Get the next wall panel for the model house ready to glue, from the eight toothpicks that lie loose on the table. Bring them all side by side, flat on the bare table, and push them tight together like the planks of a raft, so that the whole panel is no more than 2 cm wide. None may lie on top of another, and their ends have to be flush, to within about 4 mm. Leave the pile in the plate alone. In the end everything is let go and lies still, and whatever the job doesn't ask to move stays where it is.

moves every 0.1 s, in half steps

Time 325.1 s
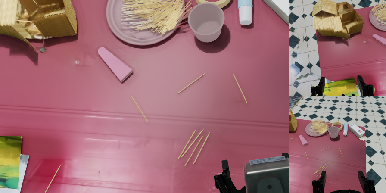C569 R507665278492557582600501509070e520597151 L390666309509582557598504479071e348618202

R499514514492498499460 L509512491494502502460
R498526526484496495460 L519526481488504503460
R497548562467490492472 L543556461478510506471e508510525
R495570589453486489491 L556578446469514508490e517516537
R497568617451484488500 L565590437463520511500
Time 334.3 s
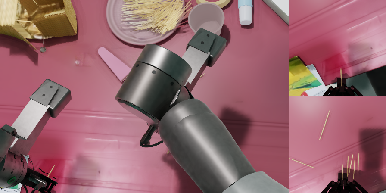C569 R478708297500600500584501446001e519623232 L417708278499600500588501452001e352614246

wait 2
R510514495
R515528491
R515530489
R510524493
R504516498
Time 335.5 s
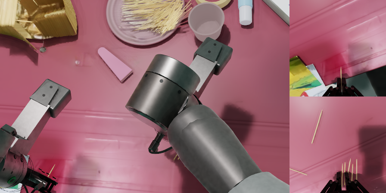C569 R480714296499600500584500445007e521622233 L417708278499600500588501452001e352614246

hold
hold
R500490500
R498478500
R503478540502514500500
R510486577502530500500
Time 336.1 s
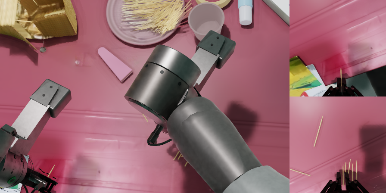C569 R481711300500600500580500440007e520621235 L417708278499600500588501452001e352614246

R512490609500542500500
R511494622500546502500
R510496602502536502500
R508496574500526500500
R503498536500512500500
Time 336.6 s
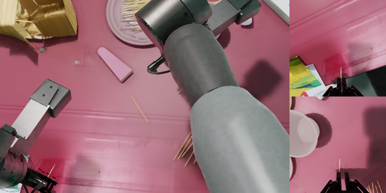C569 R484711322500600500559500419007e508614252 L417708278499600500588501452001e352614246

R497496516
hold
hold
hold
hold
R500508500
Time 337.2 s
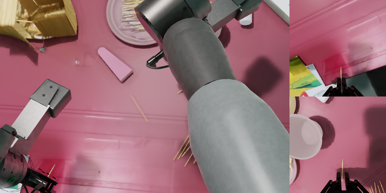C569 R484711324500600501558501419007e507613254 L417708278499600500588501452001e352614246

R504518500
R504520498
R502516498
R500514494
R501514488
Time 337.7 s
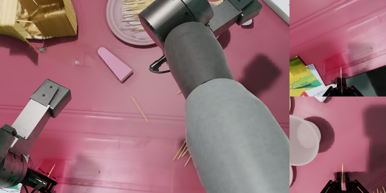C569 R484715323500600501558501419007e505612255 L417708278499600500588501452001e352614246

R501510490498502500495
R501508490498502500495
R499506492
R500506494
R500506494
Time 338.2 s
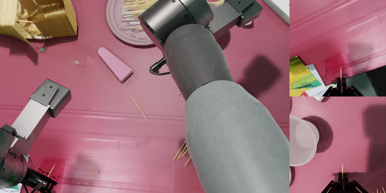C569 R485715323500600501558501418001e505612254 L417708278499600500588501452001e352614246

R502506494
R502494494
R500484494
R500468498
R502458500e535502491
R502472500e528498498
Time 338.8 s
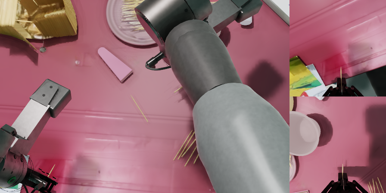C569 R484709322499600500557501418001e509614252 L417708278499600500588501452001e352614246

R508492501
hold
hold
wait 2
R494496468500488500500
R485492439500474500500
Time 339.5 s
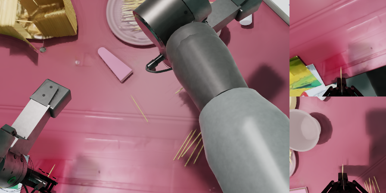C569 R484707319500600501562501422001e513615250 L417708278499600500588501452001e352614246

R475500404500460500500
R469504384500452500500
R474508400498460500500
R482510425498472500500
R493506462500486498500
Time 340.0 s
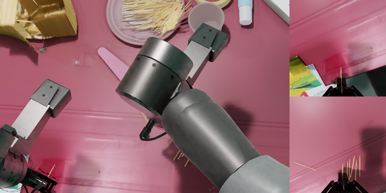C569 R478708298499600501583501445001e523620236 L417708278499600500588501452001e352614246

R499504484e512496501
Re511494507
R502498504
hold
hold
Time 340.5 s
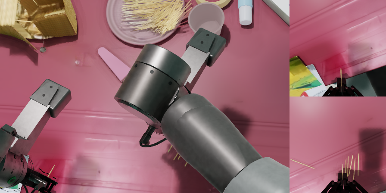C569 R478708297500600500584500446001e524620236 L417708279499600500588501452001e352614246

hold
R502512498
R506526494
R507530491
R505526492
R502516496e505494510
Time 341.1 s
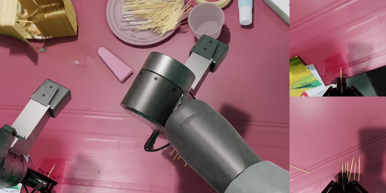C569 R478713296499600501584501445001e524620236 L417708279499600500588501452001e352614246

R502512496e507492514
R506504502500500498509
R506500502500500500509
R504498502500500500507
hold
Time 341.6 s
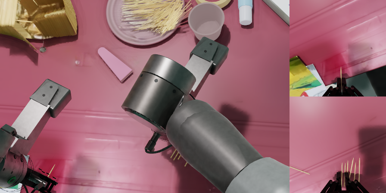C569 R479714296499600501584501446007e525619238 L417708279499600500588501452001e352614246

hold
hold
R500490500
R500478500
R491482511500486500500
R483492519500470500500
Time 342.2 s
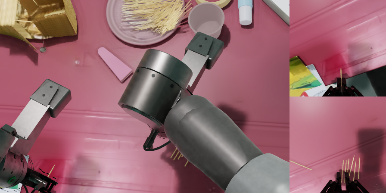C569 R477711297499600500588500452007e525618240 L417708279499600500588501452001e352614246

R470494530502450500500
R463492537502436500500e478472558
R461492541502434500500e473468562
R465494545502434498500
R463498543502434498500
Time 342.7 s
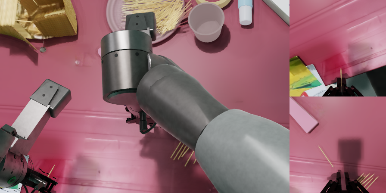C569 R467710305498600500600502508007e518612252 L417708279499600500588501452001e352614246

R463498543502432498500
R469500538502442498500
R475500536502450498500
R486500525502466498500
R493498519502480496500
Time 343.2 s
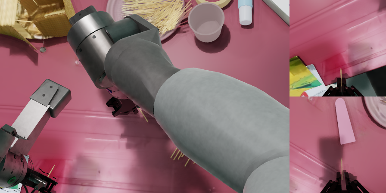C569 R460711312498600500587501549007e509604263 L417708279499600500588501452001e352614246

R499500508500490498500
Re495488510
hold
R504500504
hold
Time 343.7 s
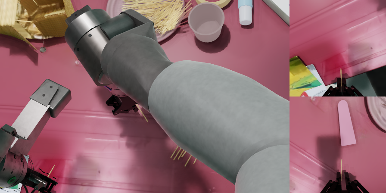C569 R460710313499600500585501552007e507602264 L417708279499600500588501452001e352614246

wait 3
R498510500
R494520500
R498520500
R500518498
R504516494
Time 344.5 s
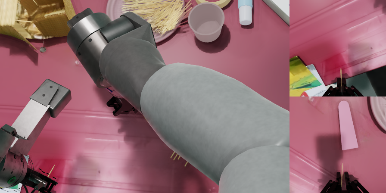C569 R459714313499600500585501552007e504603264 L417708279499600500588501452001e352614246

R505516488
R503510490500500498495
R503508492500500498495
R501506490
R499506492
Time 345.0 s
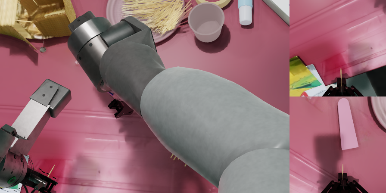C569 R460715313500600501585500552001e504603264 L417708279499600500588501452001e352614246

R499506492
R499506492
R499494492
R499484492
R502466496e531482512
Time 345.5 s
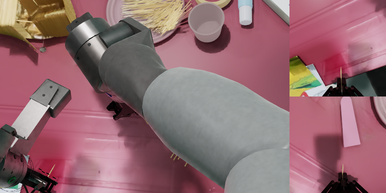C569 R459713311500600499585501552001e506603264 L417708279499600500588501452001e352614246

R502454500e537478515
R507470508
R502490504
hold
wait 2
R508498495500510500500
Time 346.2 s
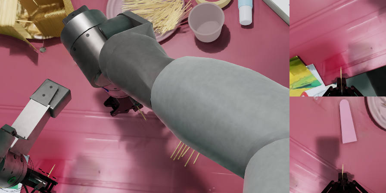C569 R460708312500600500586500551001e511601265 L417708279499600500588501452001e352614246

R511498491500522500500
R520498478498544502500
R526496470498560502500
R531498464498568502500
R531500462498570502500
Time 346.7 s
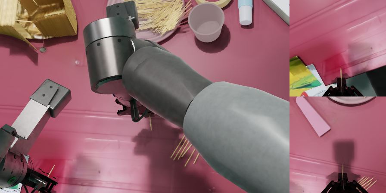C569 R466707307500600501600500505001e519607257 L417708279499600500588501452001e352614246

R533504459498570502500
R535506461498572500500
R531506464498562500500
R526506468500554502500
R516506477500536502500
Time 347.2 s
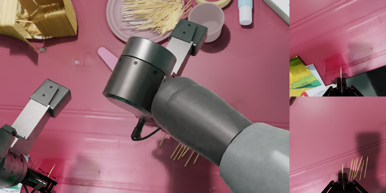C569 R474707300500600501587501451001e527613247 L417708279499600500588501452001e352614246

R511504483498522500500e514498493
R503502492498510500500e508494503
R504500500
hold
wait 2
R508514495
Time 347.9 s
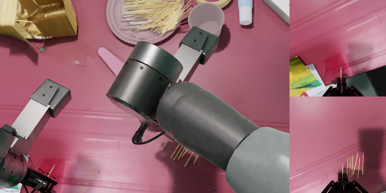C569 R475708298499600500584501445001e528612246 L417708279499600500588501452001e352614246

R515528491
R515530489
R509526491
R502516496
R500510496
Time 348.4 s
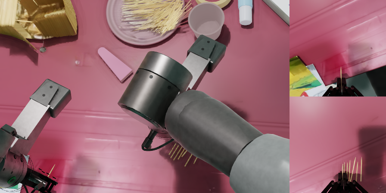C569 R478713297499600500584501445001e528613246 L417708279499600500588501452001e352614246

R498504498500500500509
R498502498500500500509e503492510
R498500500500500500507e503492510
R504498504
hold
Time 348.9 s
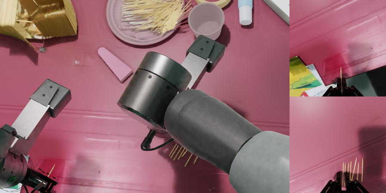C569 R477714297499600500584501445007e528612247 L417708279499600500588501452001e352614246

hold
hold
hold
hold
hold
R498490500
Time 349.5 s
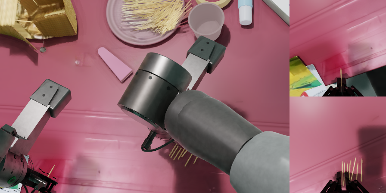C569 R477713296499600500584501445007e529612246 L417708279499600500588501452001e353614246

R496478502
R526476498500500500533 L517500507500502498500
R556480492502500500533 L535498511500502496500e520496529
R595482483500500498522 L574496527497504492500e549500544
R607478478500500500505 L601494539497506492500
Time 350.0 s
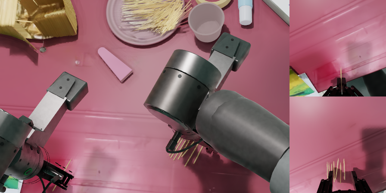C569 R490708294499600500584501446040e540608242 L428707282503600499587497450001e359614251

R617474479 L622494547497506490500
R617474477 L626496545495506488500
R607476478 L624498549495504490500
R601478480e553468452 L624500549497504490500
R571484485e533480463 L610502544497504490500e608468544
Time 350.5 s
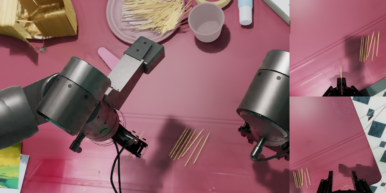C569 R516702290500600501584501446040e556599232 L460707292514599494583485447001e385613261

R545492489 L591504537498504494500e599460539
R516496495 L557504532500504498500
R506498498 L536502521
L511504509
L502502504
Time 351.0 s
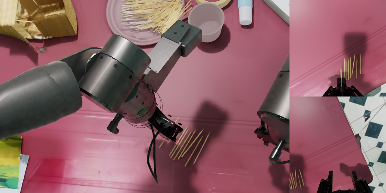C569 R520701288500600501584501445040e559597229 L472707298516598493582482445001e400608266

hold
hold
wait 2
L506514496
L511528491
L509528489
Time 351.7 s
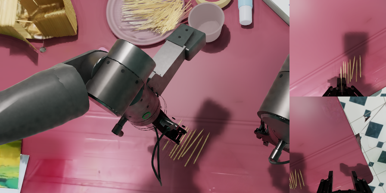C569 R520701288500600501584501445040e559597229 L474711297516598493582482445001e403608265

L503524492
L502518498
L502512498
L500504500500500500509
L500500500500500500509
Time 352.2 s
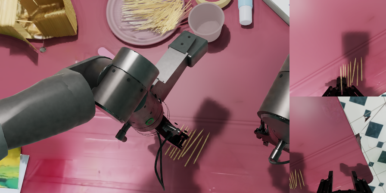C569 R520701288500600501584501445040e559597229 L474714296516598493582482445005e405607264

L500500500500498500506
hold
hold
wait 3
L498488502
L494478504
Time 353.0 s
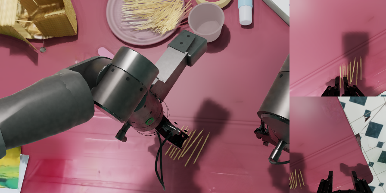C569 R520701288500600501584501445040e559597229 L474712296516598493582483446008e403608265

L466478503500500504532
L438480501502500506532
L407480495505500508521
L391476490505502510505
R472504504500500500527 L385474491505502512500e392492504
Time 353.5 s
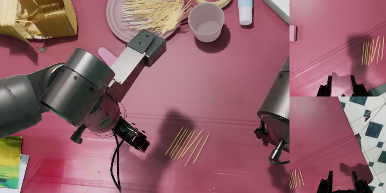C569 R519701288500600501584501445045e557598230 L453706295509600496583490445039e383610265

R445506510500500500527 L387474492505500512500e398482504
R397510516500498500517 L389476496507502512500
R373512522 L397478496505502510500
R357512521 L427484495503500508500
R363512522 L454490497
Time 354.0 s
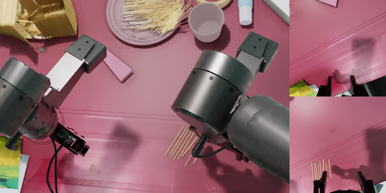C569 R493704292500600501584500445066e545607238 L430701294500600500584500445039e364606264

R399510518 L482494497e485482511
R431506511 L492498501e495480516
R474502506 L496498504
R490500503
hold
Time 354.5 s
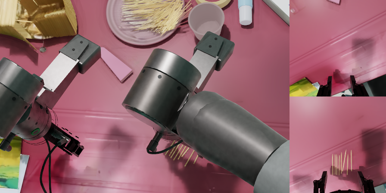C569 R481705294499600500584501446066e535611243 L429701294500600500584500445039e362603266

hold
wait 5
R506514506
R511528509
R508534505
R502534500
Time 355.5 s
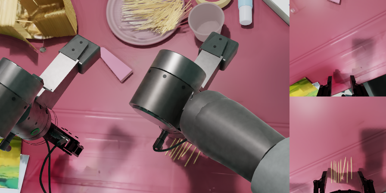C569 R482710296500600501584501445066e533612244 L428701294500600500584500445039e362603266

R498528496
R500520496
R498512498
R498508498
R498504496498500502490e503494508
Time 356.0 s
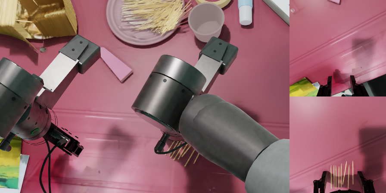C569 R482714295500600501584501445065e532613244 L428701294500600500584500445039e362603266

R500502496498500502490e505492508
R504500502500500500493
hold
hold
hold
hold
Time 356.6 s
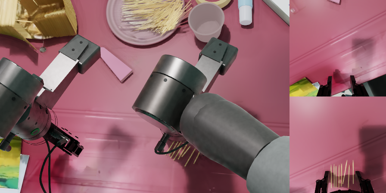C569 R482714295499600500584501446057e532612245 L428701294500600500584500445039e362603266

R500500500500500500489
R500500500500500500489
R500500500500500500482
R500502498500500500487
R500502498500500500482
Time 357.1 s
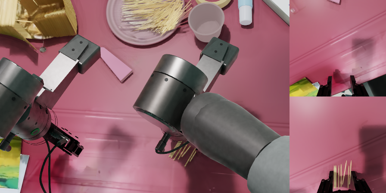C569 R482714296499600500584501445035e532612245 L428701294500600500584500445039e362603266

R498502498500500500487
R498504498500500500482
R498504500500500500488
R498502500500500500493
hold
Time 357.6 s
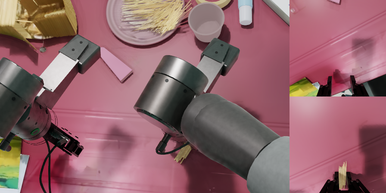C569 R483714295499600500584501445016e532612245 L428701294500600500584500445039e362603266

R498498500500500500514
R498496500500500500514
R500490500500500500510
R504488500
R507482508
